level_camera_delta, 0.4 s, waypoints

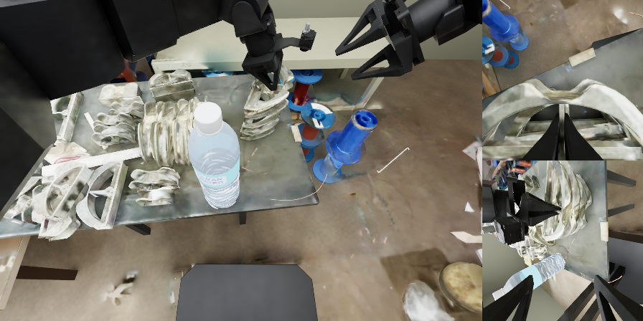R 197 245 346, -70 71 6, 71 70 -6, 65. L 75 349 408, 36 92 -13, -29 -2 -96, 5. Base. Camera 456, 0 87 50, 100 0 0

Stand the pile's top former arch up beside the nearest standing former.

R478505504497504500501 L459462499496491470495
